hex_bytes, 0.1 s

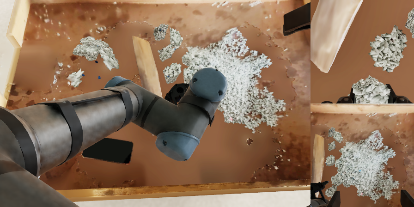R 292 334 333, -3 87 49, 100 -1 8, 88. L 123 741 270, 0 100 0, 87 1 49, 46. Camera 767, 3 89 46, 100 -3 0

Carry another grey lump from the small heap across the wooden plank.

8008008008008008000008007FF79E800800800477
